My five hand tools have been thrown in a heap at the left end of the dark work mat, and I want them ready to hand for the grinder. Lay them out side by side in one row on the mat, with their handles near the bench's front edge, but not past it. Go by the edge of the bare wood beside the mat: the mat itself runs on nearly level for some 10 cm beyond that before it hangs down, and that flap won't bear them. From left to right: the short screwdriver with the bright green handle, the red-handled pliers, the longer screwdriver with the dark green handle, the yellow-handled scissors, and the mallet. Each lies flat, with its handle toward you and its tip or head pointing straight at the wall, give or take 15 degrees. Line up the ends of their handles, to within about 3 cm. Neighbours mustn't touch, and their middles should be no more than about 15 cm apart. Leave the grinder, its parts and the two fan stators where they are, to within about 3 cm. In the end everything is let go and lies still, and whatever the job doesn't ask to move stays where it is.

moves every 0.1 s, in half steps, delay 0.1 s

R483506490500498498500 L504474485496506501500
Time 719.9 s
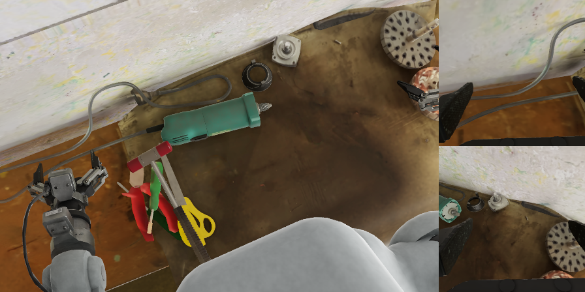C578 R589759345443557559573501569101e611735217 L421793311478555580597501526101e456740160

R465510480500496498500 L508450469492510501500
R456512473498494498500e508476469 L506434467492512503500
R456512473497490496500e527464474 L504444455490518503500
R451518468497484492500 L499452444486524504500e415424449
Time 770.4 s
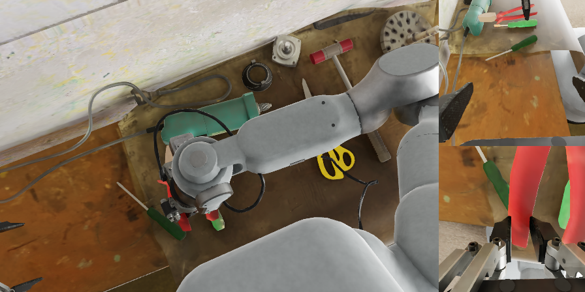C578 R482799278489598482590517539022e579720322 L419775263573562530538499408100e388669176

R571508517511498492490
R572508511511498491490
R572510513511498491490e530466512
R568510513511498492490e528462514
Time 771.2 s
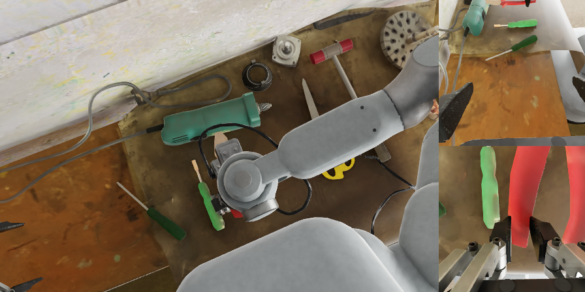C578 R508805285500600498591500542022e591711324 L419775263573562530538499408100e388669176

R520528501e493490509
R510532501502500498490e483490512
R511530505
R506524503
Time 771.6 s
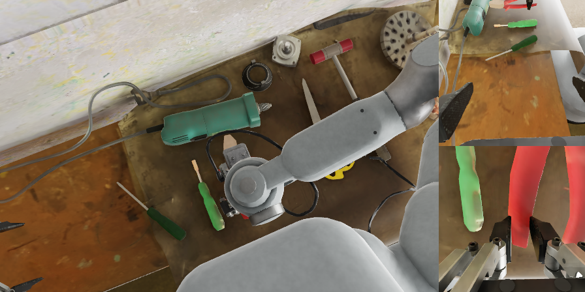C578 R511811285502600499591498542022e591710324 L419775263573562530538499408100e388669176

R506522501
R506518499
R506516499502500498490e485494508
R504514499e481492511
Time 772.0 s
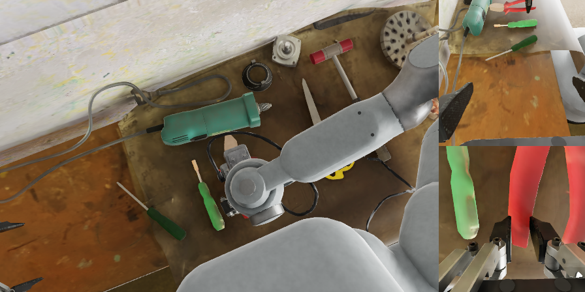C578 R512814286502600500591498542022e590711324 L419775263573562530538499408100e388669176

R504514501
R504514503
R504510501
R504506499
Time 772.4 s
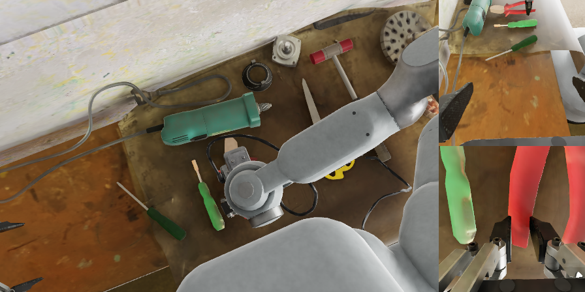C578 R512816286503600501591497542022e588710325 L419775263573562530538499408100e388669176

R504504497
R504504497
R504504497
R502502500
R502502500
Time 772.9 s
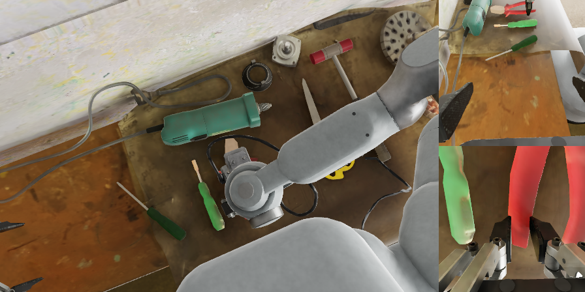C578 R512817286503600501591497542022e588711325 L419775263573562530538499408100e388669176

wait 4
R500498500500500500521
R500498500500500500521
R492462503500500500517
R483424508500498500505
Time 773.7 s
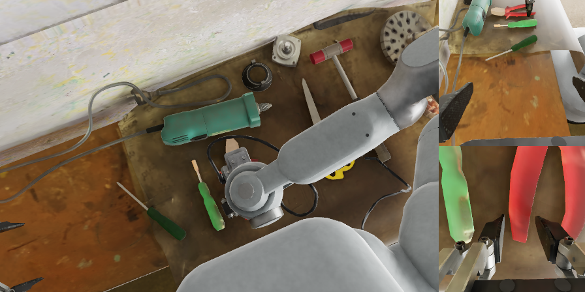C578 R513816285504600500591496542039e588710326 L419775263573562530538499408100e388669176

R452426504503488506500
R435446496505478509500
R431468483505476507500e428484524
R431480485507476507500e422484522
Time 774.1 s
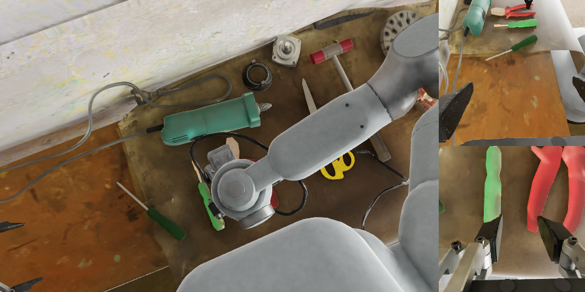C578 R504804284500600503586498551041e581707329 L419775263573562530538499408100e388669176

R433490485507476507500
R433496485507476505500
R433500485507476505500
R434502487507478505500e424490504
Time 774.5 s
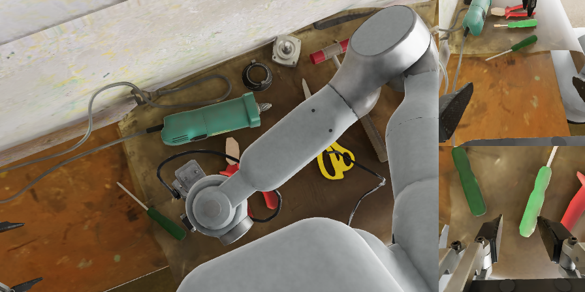C578 R489802280494600507576500565041e566706331 L419775263573562530538499408100e388669176

R463502493504488501500e448482507
R469504498504488501500
R465508495504486501500
R460506491504486503500
